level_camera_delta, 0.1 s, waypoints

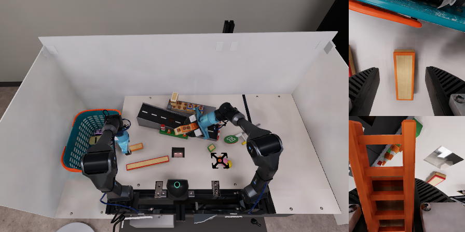R 48 893 513, -72 69 3, 30 35 -89, 32. L -266 960 451, 3 100 -2, -27 3 96, 60. Camera 1006, -2 83 56, 100 2 0

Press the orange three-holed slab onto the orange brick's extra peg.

R496495501500501502468 L496504499501501502500
